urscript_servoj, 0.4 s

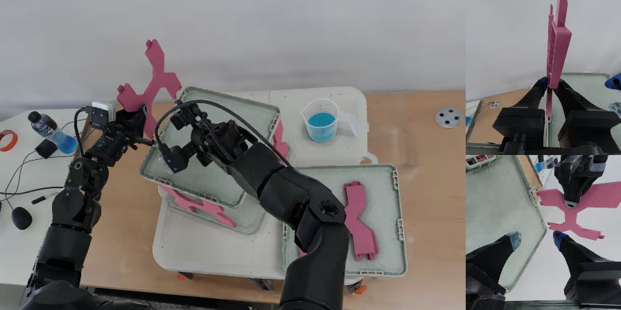R joints 66 3 -69 58 -27 35 2, 429 137 275, 47 69 -56, 42 38 82, 56. L joints -29 -42 17 71 -45 -16 11, 475 242 301, 95 -28 -17, -28 -96 -1, 8. Camera -3 -203 993, 44 27 -86, 14 -96 -23
servoj([1.1528, 0.0550, -1.2126, 1.0074, -0.4780, 0.6166, 0.0393]) # right
rq_move(102) # right
servoj([-0.5029, -0.7270, 0.3050, 1.2478, -0.7873, -0.2748, 0.1889]) # left
rq_move(234) # left

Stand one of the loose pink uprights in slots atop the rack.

servoj([1.1755, 0.0577, -1.2591, 1.0028, -0.4317, 0.5964, 0.0264]) # right
rq_move(101) # right
servoj([-0.4968, -0.7253, 0.3049, 1.2514, -0.7879, -0.2762, 0.1853]) # left
rq_move(255) # left
